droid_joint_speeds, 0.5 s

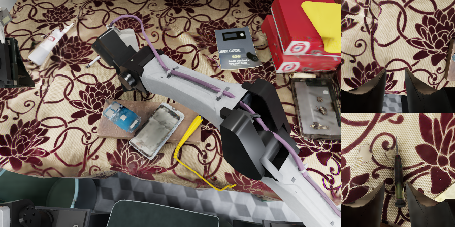R joints 52 152 135 -36 21 24, 415 146 26, 63 24 -74, 36 -93 0, 32. L joints 13 77 64 -44 7 10, 314 379 161, 55 0 -83, 1 -100 0, 27. Camera 54 -1 558, 43 5 -90, 5 -100 -3

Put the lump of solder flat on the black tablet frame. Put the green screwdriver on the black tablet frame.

[0.00, 0.00, 0.01, 0.00, 0.00, 0.00, 0.62, 0.00, 0.00, 0.00, 0.00, 0.00, 0.00, 0.69]
